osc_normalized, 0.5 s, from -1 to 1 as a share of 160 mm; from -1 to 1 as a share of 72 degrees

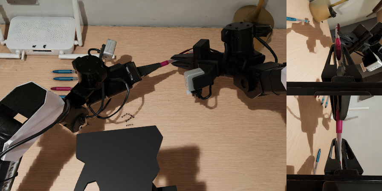R 413 -147 160, 48 75 -46, 57 13 81, 8. L 400 -93 160, 36 -93 -8, -28 -19 94, 10. Camera -11 7 851, 44 -8 -90, -13 -99 3

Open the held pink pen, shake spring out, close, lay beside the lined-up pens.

[0.000, 0.000, 0.000, 0.000, 0.000, 0.000, 1.00, 0.001, 0.001, -0.002, -0.291, 0.763, 0.069, 1.00]
